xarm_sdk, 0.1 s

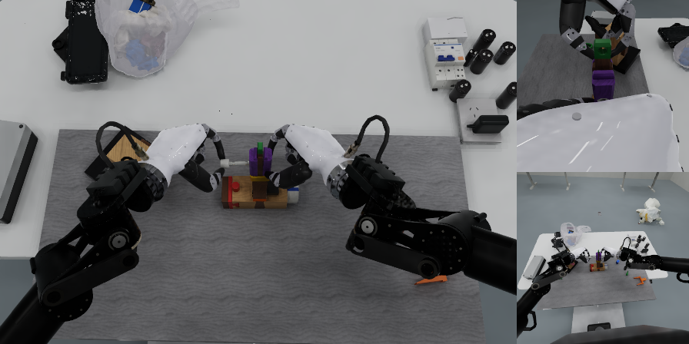R 468 -4 186, -1 86 -50, 100 1 0, 21, tips -56 115 184, -63 163 203, -63 120 151, -83 124 141, -103 129 132. L 466 68 195, 2 -76 -65, 100 3 -1, 12, tips 37 119 187, 39 169 197, 43 127 147, 64 131 139, 85 135 132. Camera 150 3 977, 36 1 -93, 2 -100 0
right.set_servo_cartesian([468.5, -3.5, 186.1, -179.5, -59.9, 90.1])
right.set_gripper_position(198)
right.move_thumb(-55.7, 115.1, 184.2)
right.move_index(-62.9, 162.6, 203.2)
right.move_middle(-63.2, 119.8, 150.7)
right.move_ring(-83.2, 124.3, 140.7)
right.move_little(-103.4, 129.4, 131.8)
left.set_servo_cartesian([465.6, 68.1, 195.1, -179.1, 49.6, 92.5])
left.set_gripper_position(113)
left.move_thumb(36.6, 118.8, 187.1)
left.move_index(38.7, 169.2, 197.4)
left.move_middle(43.0, 126.7, 146.7)
left.move_ring(64.4, 131.4, 139.5)
left.move_little(85.5, 135.1, 132.4)

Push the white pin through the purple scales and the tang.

right.set_servo_cartesian([468.4, -3.5, 186.1, -179.2, -59.8, 89.8])
right.set_gripper_position(0)
right.move_thumb(-55.7, 115.0, 184.2)
right.move_middle(-63.1, 119.8, 150.6)
left.set_servo_cartesian([466.4, 61.6, 196.0, -179.2, 49.6, 92.2])
left.set_gripper_position(0)
left.move_thumb(36.6, 118.6, 187.2)
left.move_middle(43.0, 126.7, 146.6)
